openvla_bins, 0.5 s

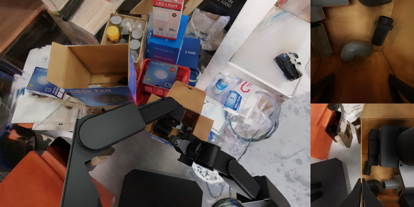R 73 159 651, -57 -3 82, 42 -87 26, 2. L 29 93 763, -26 31 91, -41 82 -40, 82. Camera 976, 0 -28 -96

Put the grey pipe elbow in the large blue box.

128 128 129 128 127 128 0 126 138 169 147 123 133 210
